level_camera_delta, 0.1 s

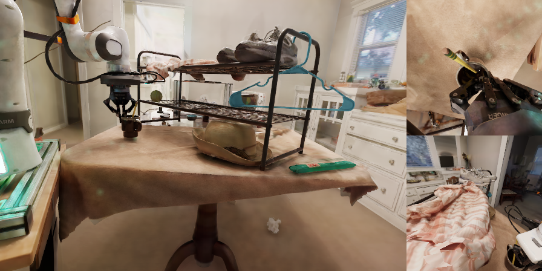R -330 164 867, 3 100 2, -95 3 -31, 7. Camera 247, 1 23 97, 100 -6 0

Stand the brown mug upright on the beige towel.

R500512500500500500493
